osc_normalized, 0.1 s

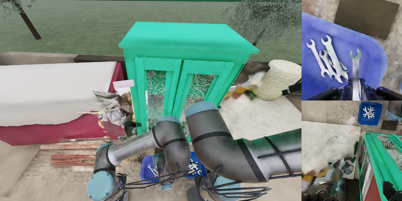R 267 -529 996, 49 -1 -87, -1 100 -2, 88. L 195 -91 142, -4 5 -100, 24 -97 -6, 15. Camera -83 63 1327, 68 0 -73, 0 -100 0

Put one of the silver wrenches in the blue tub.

[0.000, 0.000, 0.000, 0.000, 0.000, 0.000, -1.00, 0.000, 0.000, 0.000, 0.001, -0.001, -0.005, 1.00]
